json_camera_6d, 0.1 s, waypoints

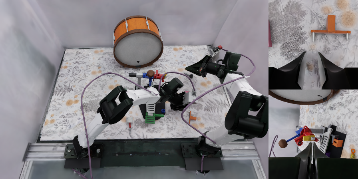R 294 -118 814, -71 -38 59, 46 38 80, 0. L 281 105 877, 80 42 43, -21 86 -46, 23. Camera 853, -2 -51 -86
{"right": {"position": [0.294, -0.118, 0.814], "rotation": [0.534, -0.840, 0.096, 0.462, 0.385, 0.799], "gripper": 0.000}, "left": {"position": [0.281, 0.105, 0.877], "rotation": [0.562, -0.283, -0.777, -0.207, 0.862, -0.463], "gripper": 0.023}}

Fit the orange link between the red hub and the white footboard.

{"right": {"position": [0.321, -0.125, 0.820], "rotation": [0.639, -0.752, 0.160, 0.407, 0.507, 0.759], "gripper": 0.000}, "left": {"position": [0.285, 0.108, 0.870], "rotation": [0.555, -0.283, -0.782, -0.227, 0.853, -0.469], "gripper": 0.024}}
